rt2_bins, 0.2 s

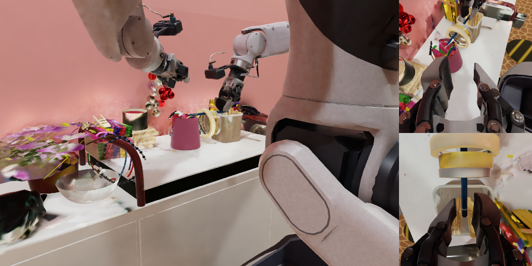R 460 -83 111, 4 43 -90, 100 -9 1, 22. L 361 162 228, 39 -84 -37, -91 -42 0, 30. Camera -312 627 279, 76 -60 -24, -61 -79 1

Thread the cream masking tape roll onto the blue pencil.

0 128 128 133 128 128 128 208 128 128 128 128 128 128 192
